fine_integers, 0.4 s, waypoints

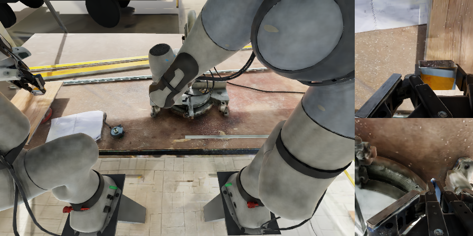R 405 24 104, 16 0 -99, -3 100 0, 8. L 453 678 168, 0 1 -100, -11 99 1, 50. Camera -124 -26 705, 59 -1 -81, -2 -100 -1
40469,2377,10376,-515,29768,-11,786,45337,67781,16815,1721,-31327,-131,4967

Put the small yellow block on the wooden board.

40418,2341,10385,-513,29773,-7,0,45209,74414,14040,1730,-31324,-144,928
